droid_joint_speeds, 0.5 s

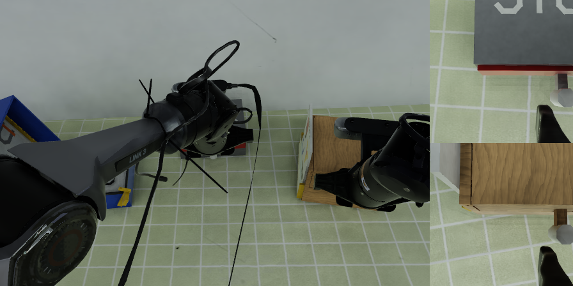R joints 32 97 -57 -27 38 61, 343 -166 95, 41 -9 -91, -19 -98 0, 28. L joints -33 124 -97 24 45 -50, 468 65 78, 47 3 -88, 4 -100 -1, 29. Camera 24 42 581, 67 2 -74, -1 -100 -4

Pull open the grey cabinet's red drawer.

[0.00, 0.00, 0.00, 0.00, 0.00, 0.00, 0.72, 0.00, 0.00, 0.00, 0.01, 0.00, 0.00, 0.71]
